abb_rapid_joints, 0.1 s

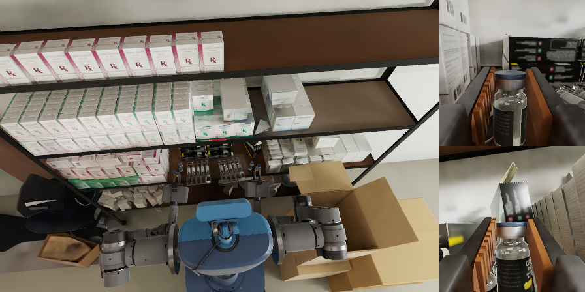R joints -69 88 -48 -90 98 142, 443 -233 71, 89 -10 45, -2 -98 -17, 20. L joints 64 61 -75 83 73 -136, 452 229 70, 98 -12 16, -13 -99 2, 19. Camera -175 25 1278, 56 -4 -83, -9 -100 -1
T_ROB_R: MoveAbsJ [-69.0,87.7,-48.4,-90.0,97.8,142.4], vmax, fine, tool0;
T_ROB_R: g_MoveTo 19.7;
T_ROB_L: MoveAbsJ [64.0,60.5,-75.4,82.8,73.0,-136.1], vmax, fine, tool0;
T_ROB_L: g_MoveTo 19.1;

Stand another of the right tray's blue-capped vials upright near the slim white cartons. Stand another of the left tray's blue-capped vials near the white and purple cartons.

T_ROB_R: MoveAbsJ [-69.3,88.6,-43.1,-92.6,97.3,144.8], vmax, fine, tool0;
T_ROB_R: g_MoveTo 14.6;
T_ROB_L: MoveAbsJ [64.6,62.3,-70.0,86.8,74.2,-140.4], vmax, fine, tool0;
T_ROB_L: g_MoveTo 15.2;
